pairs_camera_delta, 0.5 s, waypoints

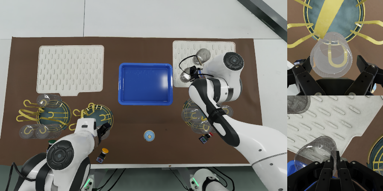R 281 -92 800, -5 6 100, 44 90 -3, 8. L -215 196 695, -1 12 99, 70 -71 9, 88. Camera 856, 2 -12 -99

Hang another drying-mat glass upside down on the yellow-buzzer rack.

R: position x=-70 y=+10 z=-125 rotation rx=-0.6 ry=-27.2 rz=+3.1 grip=-8 | L: position x=+8 y=-19 z=-102 rotation rx=+1.0 ry=+6.3 rz=+0.3
